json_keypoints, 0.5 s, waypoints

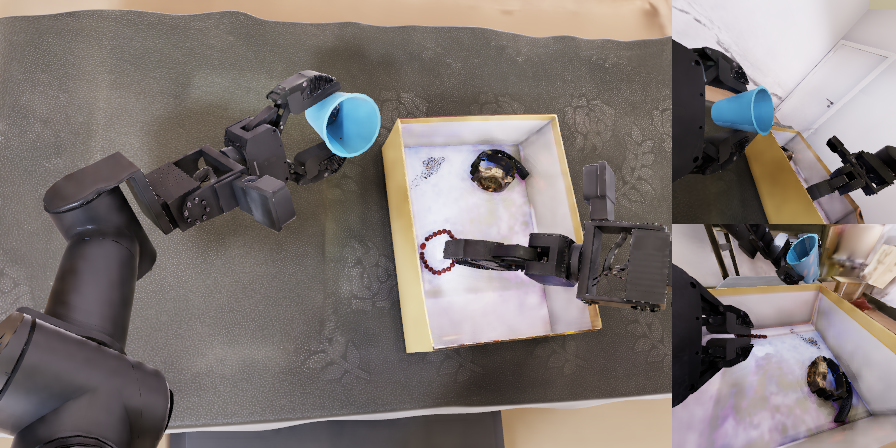R 315 -131 53, 24 66 -71, -9 -71 -70, 5. L 491 40 135, 52 -85 -13, -64 -29 -71, 63. Camera 151 200 856, 25 -19 -95, -5 -98 18
{"right": {"points": [286.3, -210.1, 137.5, 316.4, -121.6, 61.3, 314.1, -139.5, 43.8]}, "left": {"points": [428.6, 141.2, 149.9, 463.9, 27.7, 105.1, 517.6, 51.6, 164.1]}}

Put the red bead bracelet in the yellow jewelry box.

{"right": {"points": [286.6, -210.1, 133.3, 317.8, -112.2, 66.4, 313.0, -148.0, 30.9]}, "left": {"points": [428.4, 141.1, 150.0, 467.7, 29.4, 109.4, 513.7, 49.9, 159.8]}}
